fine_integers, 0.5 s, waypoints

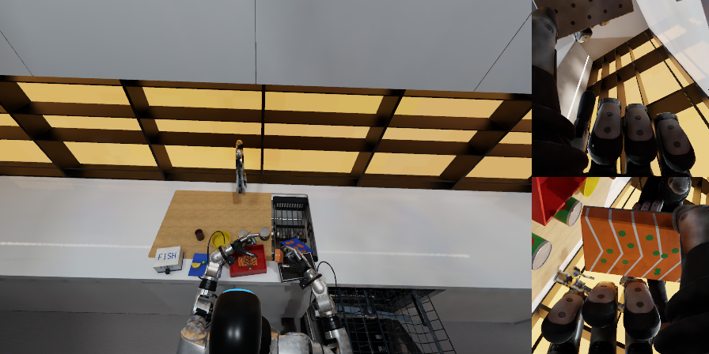R 287 -118 171, 7 100 -7, -97 5 -25, 44, tips -8 -67 143, -8 -126 145, 3 -82 91, 19 -84 92, 32 -91 85. L 322 -35 176, -43 -90 0, 85 -41 33, 58, tips -8 67 141, -7 140 142, 6 89 85, 19 95 84, 32 100 78. Camera -66 -42 963, 71 -1 -71, 1 -100 3
28732,-11806,17062,-13248,11046,9479,4353,-845,-6746,14310,-778,-12589,14486,337,-8246,9126,1868,-8413,9181,3194,-9112,8451,32179,-3514,17607,15944,6648,-12947,5823,-793,6653,14068,-748,13974,14172,589,8879,8532,1893,9512,8447,3237,10015,7838

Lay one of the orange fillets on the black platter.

28385,-15158,14918,-16461,13929,7664,2935,-858,-6688,14315,-780,-12593,14486,338,-8246,9127,1868,-8413,9181,3195,-9111,8455,32270,-3310,17617,15927,6744,-12833,6186,-770,6722,14066,-721,13907,14176,590,8879,8533,1892,9513,8442,3237,10015,7838
